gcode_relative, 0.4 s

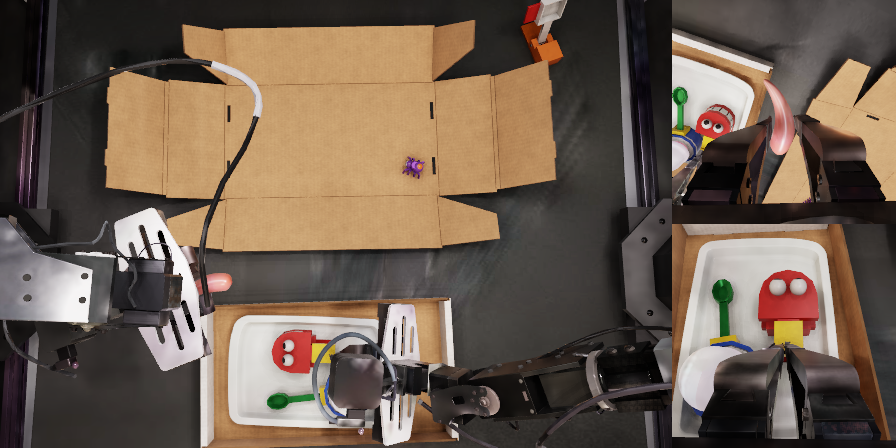R -102 3 50, 4 70 -72, 100 -4 1, 0. L -12 159 124, 1 -7 -100, 94 35 -2, 18. Camera -10 5 717, 12 0 -99, 0 -100 0

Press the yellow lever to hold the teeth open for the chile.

T1 G91 G1 X0.5 Y-0.4 Z-10.8
T2 G91 G1 X-47.7 Y-13.0 Z-4.1 A-0.6 B-1.4 C-10.4 S0.0
